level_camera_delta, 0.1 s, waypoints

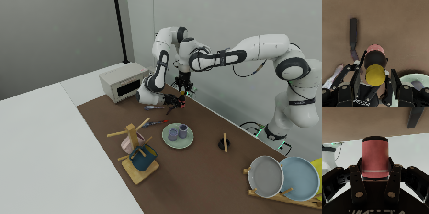R 155 682 827, 86 40 31, -34 0 94, 50. L 156 592 828, 3 100 0, 66 -2 -75, 50. Camera 787, 0 66 75, 100 0 0

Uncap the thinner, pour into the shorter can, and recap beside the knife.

R500500500500500500460 L499511498502500502499
